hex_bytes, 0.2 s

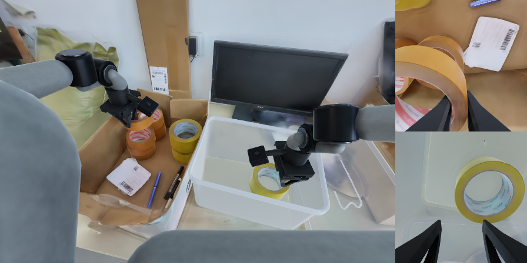R 235 472 288, 0 100 0, 2 0 100, 44. L -211 415 442, 1 100 0, -37 1 -93, 16. Base. Camera 620, 0 72 70, 100 0 0

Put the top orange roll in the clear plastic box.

7C67D453081E7F47EC7EE9E17C860482F7E17DBFFF800800800
